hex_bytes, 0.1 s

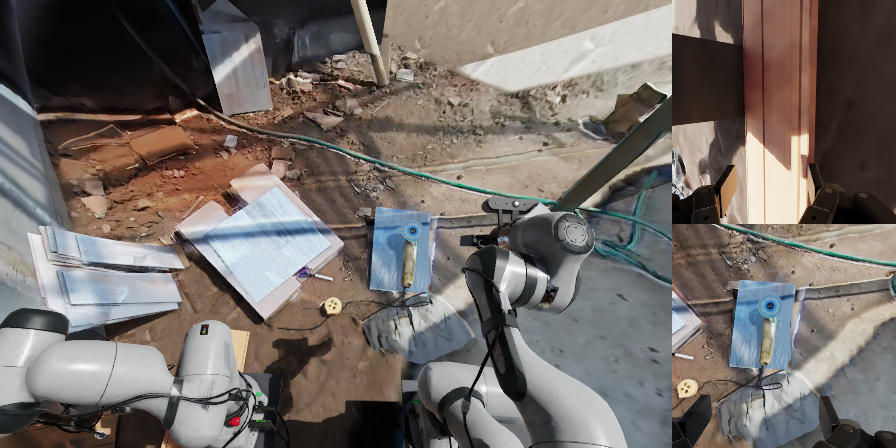R 403 780 466, 1 88 48, 100 1 -5, 89. L -509 1322 194, 73 68 -5, -68 73 1, 63. Camera 1418, 2 83 56, 100 -2 0

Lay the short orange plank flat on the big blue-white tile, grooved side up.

8008008008008008000067FD7DD7EF83B8047FD4EE
